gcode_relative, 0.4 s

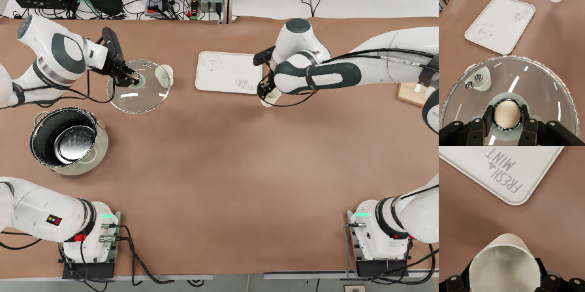R 483 -154 116, -1 4 -100, 50 -86 -4, 77. L 482 366 235, 19 -49 -85, -93 -37 1, 43. Camera -93 68 1033, 36 -1 -93, -1 -100 1

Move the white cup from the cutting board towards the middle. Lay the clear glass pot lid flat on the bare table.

T1 G91 G1 X-40.7 Y95.9 Z-7.0 A0.0 B0.2 C7.1 S36.7
T2 G91 G1 X0.0 Y0.8 Z0.3 A0.0 B0.0 C-0.2 S3.3
